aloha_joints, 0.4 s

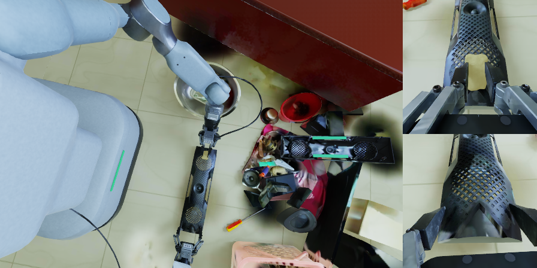R joints -41 58 -17 41 9 36 -63, 362 -165 52, -2 80 -59, 100 5 3, 84. L joints 42 -46 28 -60 -19 -24 52, 354 146 88, 3 -81 -59, -100 -4 0, 20. Camera 357 65 1002, -5 19 -98, 97 23 0
[0.736, -0.804, 0.482, -1.047, -0.329, -0.418, 0.909, 0.20, -0.718, 1.005, -0.288, 0.721, 0.154, 0.628, -1.102, 0.83]

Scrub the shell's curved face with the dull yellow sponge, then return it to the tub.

[0.734, -0.825, 0.484, -1.004, -0.322, -0.440, 0.912, 0.04, -0.728, 1.001, -0.298, 0.710, 0.140, 0.615, -1.099, 0.80]
